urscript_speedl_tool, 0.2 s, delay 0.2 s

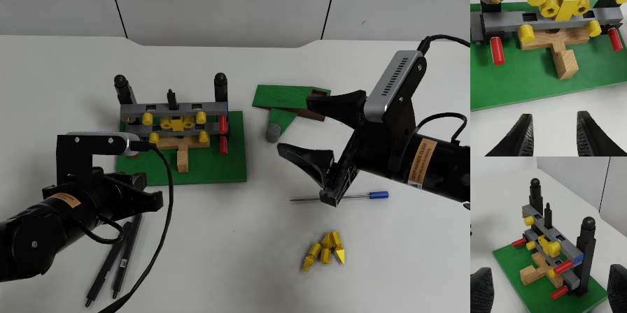R 84 464 286, -83 28 48, 50 -1 86, 69. L -148 566 260, 30 70 64, 95 -25 -17, 25. Camera 700, 0 89 47, 100 0 0

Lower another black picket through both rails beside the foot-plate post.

speedl(in_tool([0.000, 0.000, 0.000, 0.00, 0.00, 0.00]), a=5) # right
rq_move(76) # right
speedl(in_tool([-0.153, -0.066, -0.033, 0.31, -1.15, 0.21]), a=5) # left
rq_move(178) # left
